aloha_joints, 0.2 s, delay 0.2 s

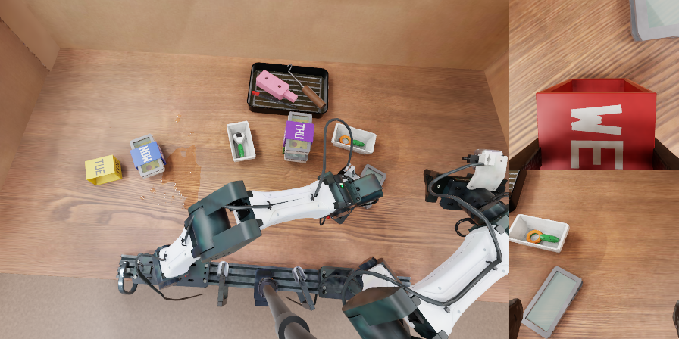R joints -53 60 58 -51 -37 -40, 230 -396 250, 77 -3 -64, -4 -100 1, 94. L joints -68 122 93 -45 -10 -29, 206 -174 70, 27 -20 -94, -60 -80 0, 55. Camera -19 39 858, 37 1 -93, 6 -100 1
[-1.185, 2.123, 1.617, -0.778, -0.181, -0.507, 0.58, -0.924, 1.040, 1.004, -0.897, -0.642, -0.693, 0.99]

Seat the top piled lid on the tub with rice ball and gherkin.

[-1.172, 2.055, 1.650, -0.875, -0.177, -0.495, 0.15, -0.577, 0.944, 0.834, -0.837, -0.242, -0.260, 1.00]
